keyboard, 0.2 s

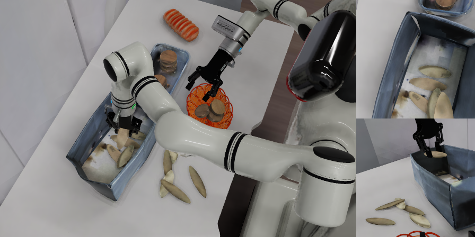R 54 1124 770, -59 43 -69, -68 19 70, 61. L -146 1069 608, -11 99 9, 97 13 -23, 31. Camera 1227, 0 86 52, 100 0 0

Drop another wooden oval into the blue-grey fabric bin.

L> d1 f1 z9
